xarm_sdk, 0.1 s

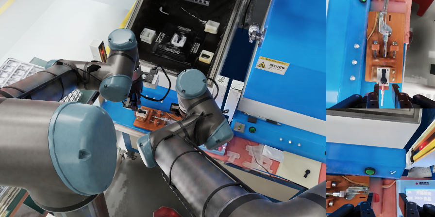R 523 41 88, 26 -1 -96, 7 -100 3, 47. L 515 245 77, 0 -5 -100, -100 -9 1, 25. Camera 15 -50 937, 51 20 -84, 36 -93 0
right.set_servo_cartesian([522.5, 41.2, 87.9, 178.2, -15.1, 4.5])
right.set_gripper_position(454)
left.set_servo_cartesian([514.5, 245.4, 76.7, 179.5, -2.7, -84.5])
left.set_gripper_position(238)

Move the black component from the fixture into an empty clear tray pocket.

right.set_servo_cartesian([510.1, 42.4, 119.2, 179.0, -15.1, 4.2])
right.set_gripper_position(453)
left.set_servo_cartesian([515.0, 227.2, 50.8, 180.3, 0.1, -84.2])
